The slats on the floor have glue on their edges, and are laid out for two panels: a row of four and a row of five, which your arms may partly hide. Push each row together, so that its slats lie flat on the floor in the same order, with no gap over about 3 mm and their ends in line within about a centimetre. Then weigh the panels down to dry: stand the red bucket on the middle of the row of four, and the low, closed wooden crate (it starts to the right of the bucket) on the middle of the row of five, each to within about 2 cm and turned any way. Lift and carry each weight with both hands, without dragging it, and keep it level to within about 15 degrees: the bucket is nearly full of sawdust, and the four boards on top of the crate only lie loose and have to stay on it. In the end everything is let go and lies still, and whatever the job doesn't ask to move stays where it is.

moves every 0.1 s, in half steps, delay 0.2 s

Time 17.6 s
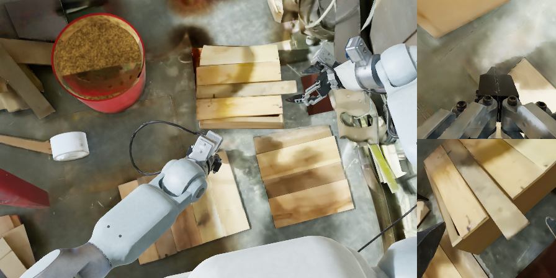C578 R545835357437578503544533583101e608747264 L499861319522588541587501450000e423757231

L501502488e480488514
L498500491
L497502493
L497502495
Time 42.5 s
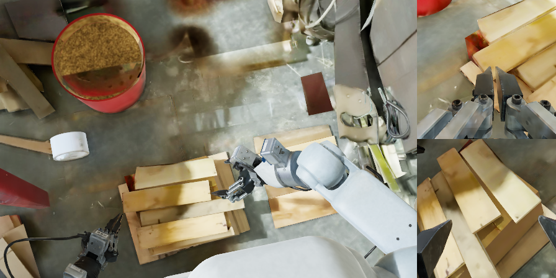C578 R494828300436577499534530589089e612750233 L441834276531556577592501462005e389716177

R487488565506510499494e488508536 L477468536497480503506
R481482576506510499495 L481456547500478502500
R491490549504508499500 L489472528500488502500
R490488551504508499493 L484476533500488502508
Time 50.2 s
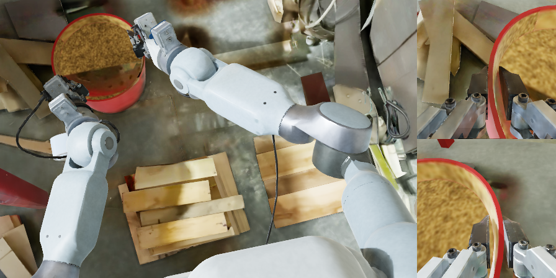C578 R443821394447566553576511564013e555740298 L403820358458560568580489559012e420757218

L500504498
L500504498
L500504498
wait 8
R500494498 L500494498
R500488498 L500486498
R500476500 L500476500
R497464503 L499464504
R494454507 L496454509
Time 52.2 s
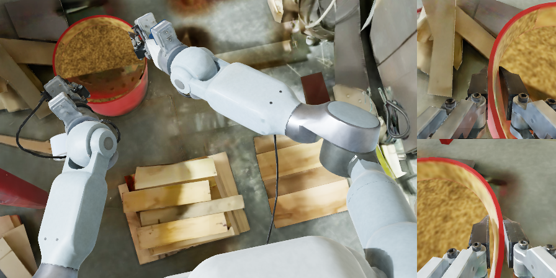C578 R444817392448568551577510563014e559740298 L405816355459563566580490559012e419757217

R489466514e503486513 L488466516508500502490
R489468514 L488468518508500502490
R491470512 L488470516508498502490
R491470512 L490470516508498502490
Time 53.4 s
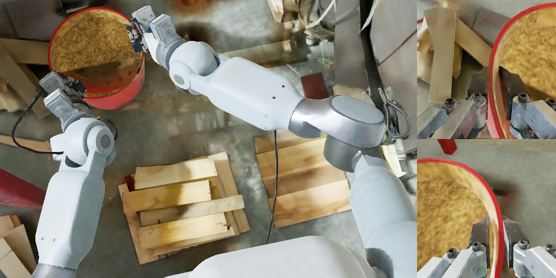C578 R443812394447566553577511563013e560738300 L404811357458561567580489560012e419757217

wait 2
R514502493498502500490 L510498500500504502490
R529502490498506500490 L523498499500506502490
R553504481500510500490 L544504498500510500490
R569508477500512500490 L559508495498514500490
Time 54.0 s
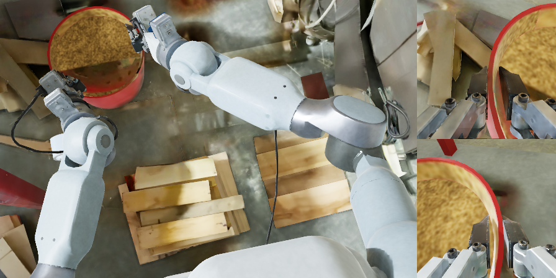C578 R445811393448566553578511562013e563739299 L405810357459560568580489558013e419757217

R565508476498512500490 L557508494498514500490
R565504478498512500490 L554504496498514500490
R569502477500514500490 L559504495498514500490
R569504477500514500490 L559506495498514500490
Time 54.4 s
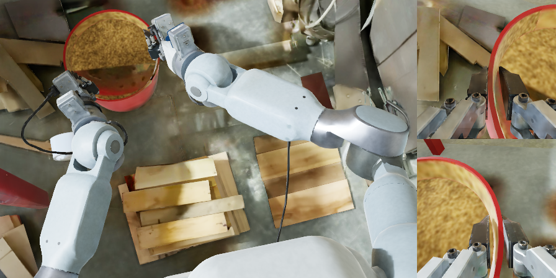C578 R458811389452566557582511556013e573742295 L414810357465560572585489551012e419757216

R569504475498514500490 L561508495498514500490
R571502475498514500490 L564506496498516500490
R566502478500512500490 L559506495498514500490
R567504476500512500490 L561506493498514500490
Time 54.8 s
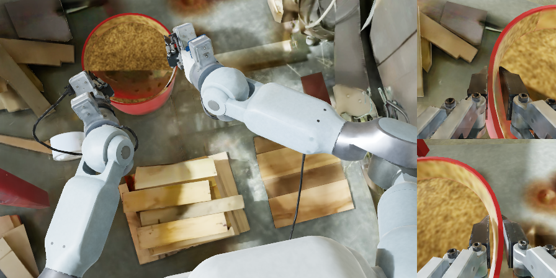C578 R472811385458566562587512547013e584744290 L425810357472560575590489543013e419757215

R573502476500514498490 L565506494498514500490
R569502477498514498490 L563508494498514498490
R569504477498514500490e540510458 L563506494498514500490
R571502475500514500490e541510454 L565506494498514500490
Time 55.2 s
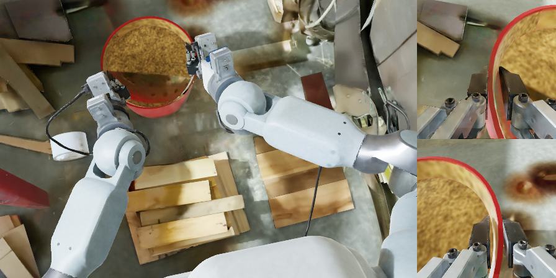C578 R485811380464567565591511539013e593745284 L436810357479560577593489535013e419757215

R571502477500514498490 L564506496498514500490
R568500479500514498490 L564504496500514500490
R573500478500514500490 L566502497500516500490
R569502477500514500490 L564504496498514498490
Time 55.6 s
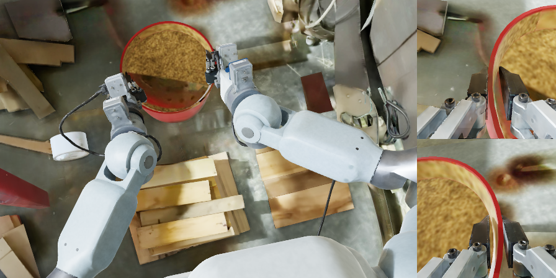C578 R498811376470567568594511531013e601745277 L447810357485560579596489526013e420758215

R569502475500514498490 L564504496498514500490
R572500473500516498490 L567502495498516500490
R567500474500514498490e532498458 L563504494498514500490
R568502472500514498490e533498456 L563504492498514500490
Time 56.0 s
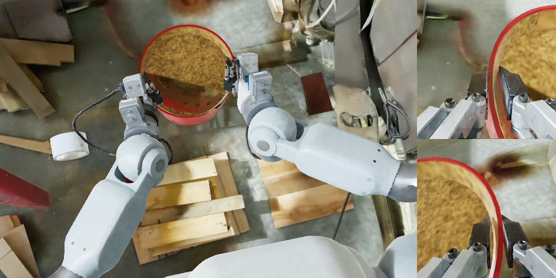C578 R511811370476566571597512522013e608744271 L459809356493560580598489517012e421758217

R573500467500516500490 L568502491498516500490
R567500468500514498490 L564504490498516500490
R565500468500514498490 L562504489500516500490
R568500464500516498490 L564502488500516500490
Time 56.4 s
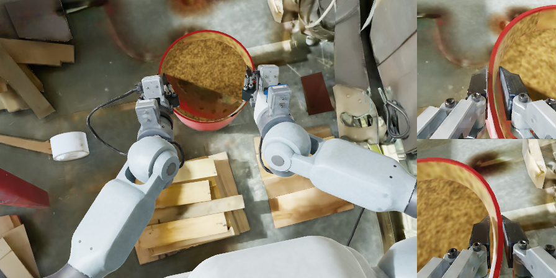C578 R523811364483566573598512512013e614743263 L470809355501560580599489507012e422758218

R566502464498514498490 L563504486498514500490e494496515
R564502461498514498490 L563504484498514500490e492496517
R565500457500516498490e526488457 L564502482500516500490
R560500460500514498490e524490458 L558502480498516500490
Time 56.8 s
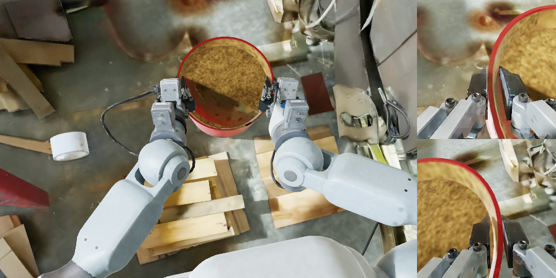C578 R535810357490567574599512503013e620741257 L482809353508560579599489498012e422758220

R559502456498514498490 L558504478498514500490
R564500453500514498490 L563502475498514500490
R559502456500512498490 L559504474498514500490
R556502453499512496490 L556504472498514500490e493496511
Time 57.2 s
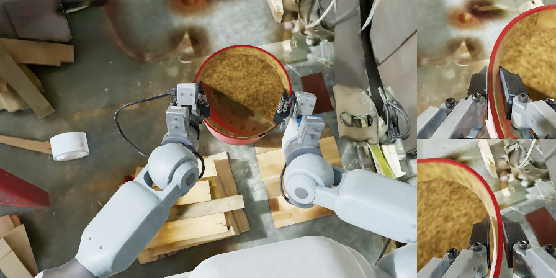C578 R546810348497566575599513493013e625738250 L493809350516560578599489488012e421758222

R557500447499514496490 L558502470500514500490e493496513
R552502450498514498490 L554502471500514500490
R551504446498514498490 L552502469498514500490
R554502443500514498490e517484455 L555502465498514502490
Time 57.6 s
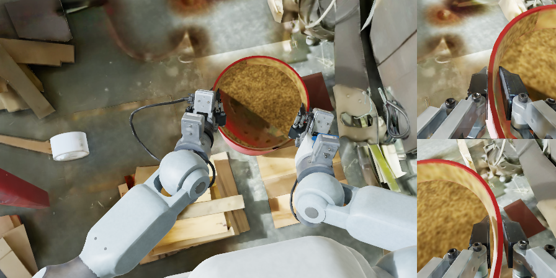C578 R556810339504567574598512484013e629734244 L503809345523560576597489479012e421757223

R552502444499512496490e517484455 L553504465498514502490
R550504442497512495490 L552506463498514500490e493496511
R549502437498514498490 L554502463500516500490e491494512
R546504441498512498490 L549502464500514500490
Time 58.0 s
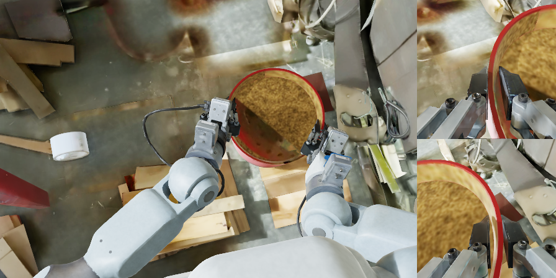C578 R564810328511566574596512475013e632731237 L512809339530560574595489470012e421757224

R546504441498512498490e509484453 L550504462498514500490
R548504435499514496490e507486442 L552504459498514502490
R545506436497514497490 L550504460498514502490
R545506436497512497490 L550506462498514500490e498496518
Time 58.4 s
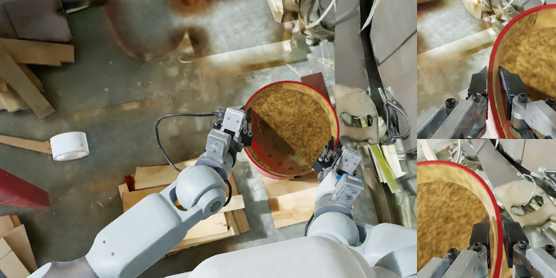C578 R573809317518566573593513466013e634728230 L522808332537560571592489461012e420757226

R548502435498514498490e503480433 L554502461500514500490e499496522
R542504440497512497490e495484421 L549504464500514502490
R538516443497512497490 L544514467498512502490
R534520450497512497490 L539520472498512500490
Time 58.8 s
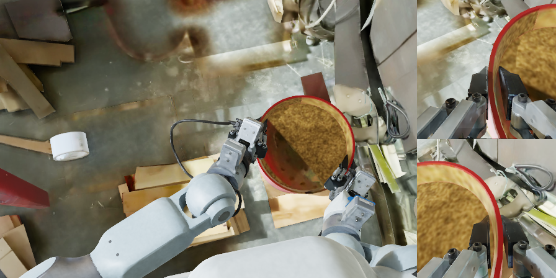C578 R580809306524566571590513458013e634726220 L531809326543560567588489453012e420756228

R525518463497508497490e482498443 L527518480498508500490
R517524477e477502437 L516524485
R516530483 L513528489e504500511
R514524483 L511524488e502498511
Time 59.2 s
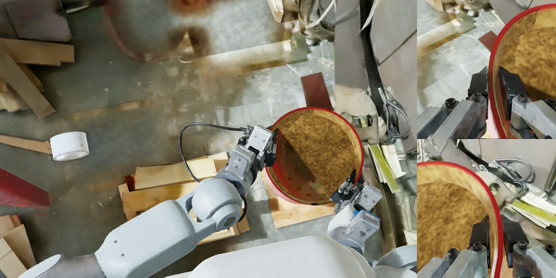C578 R584812301527566570587513453013e632725210 L535811323547560565585489449012e421757230

R511522486e481502465 L508522492
R509524490e477506458 L505522495
R509524488 L506524493
R509520490 L506520493
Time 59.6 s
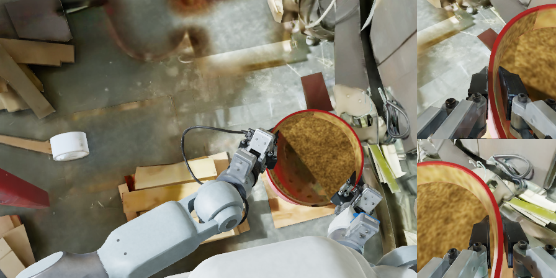C578 R585816300528566570587513453013e629726205 L536815322547560565585489449012e422757231

R508518492 L503518495
R509520490e485504476 L503520495
R507522487e481504473 L504522493
R509518486 L506518491
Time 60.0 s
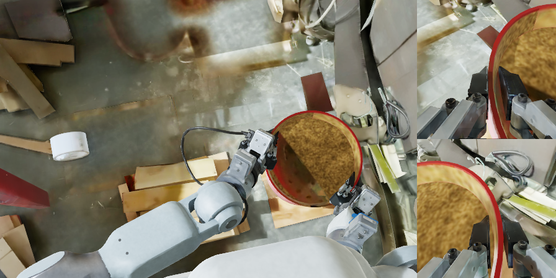C578 R584818300527566570588513453013e626728202 L536818322547560565585489449012e422757231

R507514487 L504516491
R505512487 L500516490
R505512487 L500516490
R505512487 L500516490
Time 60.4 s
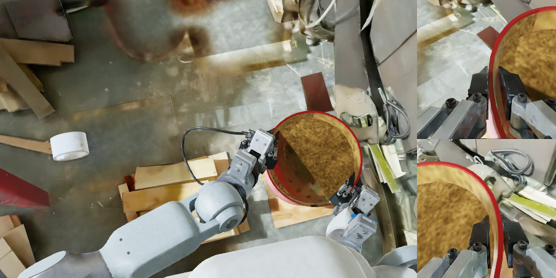C578 R585819300528566570587513453013e624728199 L537818322547559565585489449012e422757231

R505510487 L500516490
R505510489 L500516490
R505510489 L500516490
R505510489 L500516490
R505510489 L500516490
R505508489 L500514490
R505508489 L500514490
R505508489 L500516490
R505508489 L500516490
R505508489 L500514490
R505508489 L500514490
R505508489496500499519 L500516490498502502520
R505508489496500499519 L500516490498502502520
R504508491496500499516 L501516488495500503517
R498502500500500500505 L507506487496502501506
R495498503 L510502490
R495496503 L506502493
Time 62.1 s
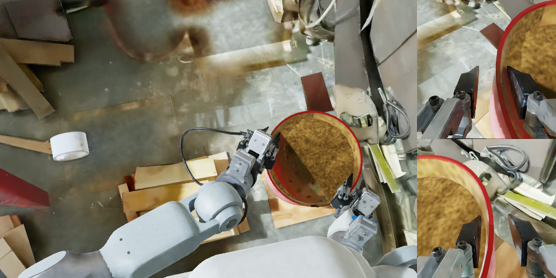C578 R586821298529567568587511453031e625728199 L536820322546561565585489449030e423757231

R497496505 L503502497
R497496503
R497486503502500500509 L500490498500500500509
R497476503500500500509 L500480498500500500509
R500460500500500500524 L500460500500500500524
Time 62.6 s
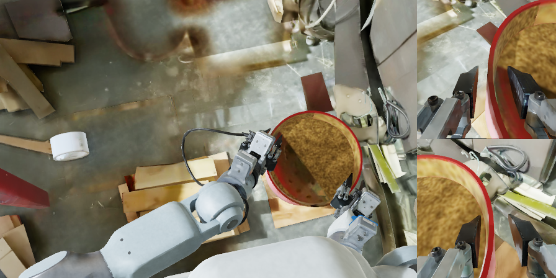C578 R586820298529567569587511453033e625727199 L537819321547561564585489448033e422757231

R504446501502500500520 L495446505500500500520
R512438494500498500530e517458479 L489432514502500498531
R518434492500498500521e520448476 L481428520502498498522
R516448491500500500520 L482442516502498498520
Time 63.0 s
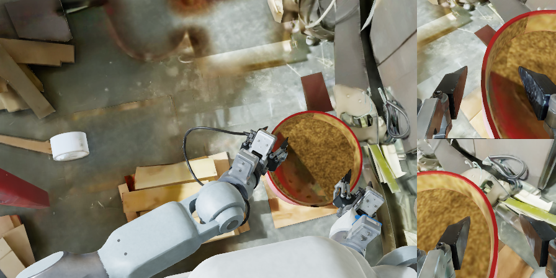C578 R586811298529567569587511453061e627723198 L536811321547561563585489448061e421756231

R511466496500500500511 L489456514502500498511e479484520
R506484499500500500506 L492480508502500500506e485488519
R504494499 L496488507
hold
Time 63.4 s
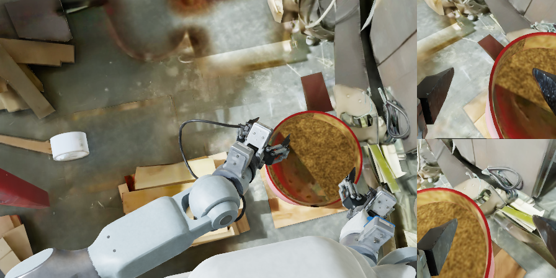C578 R589803297528567569587511453081e630717196 L534803323547561564585489449081e418754233

L497498503
L497498503
L497498503
L499498504
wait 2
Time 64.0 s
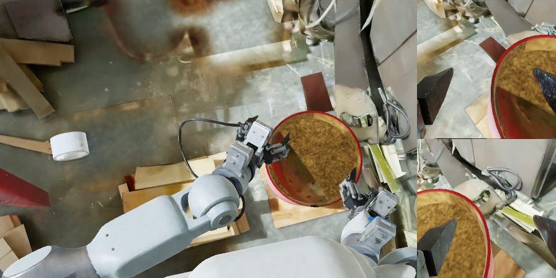C578 R589803296529567569587511453081e630716196 L534803323547561564585489448081e417754233

hold
hold
hold
hold
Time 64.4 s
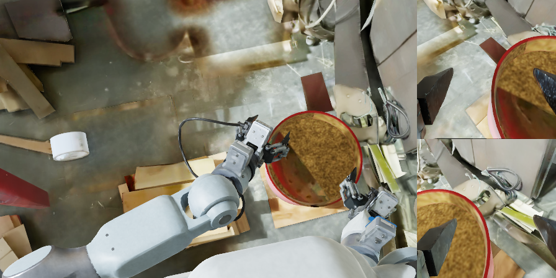C578 R589803296529567569587511453081e630716196 L534802323547561564585489448081e417754234

hold
hold
hold
hold
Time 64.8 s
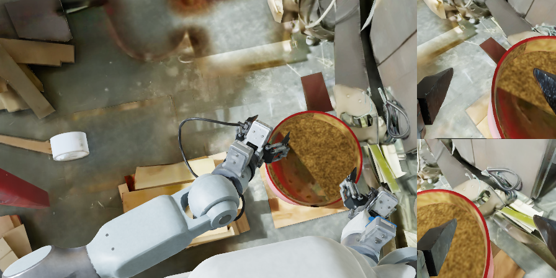C578 R589803296529567569587511453081e630716196 L534802323547561564585489448081e417754234

hold
hold
hold
hold
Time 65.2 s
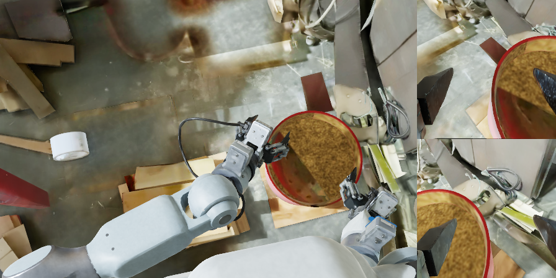C578 R589803296529567569587511453081e630716196 L534802323547561564585489449081e417754234

done
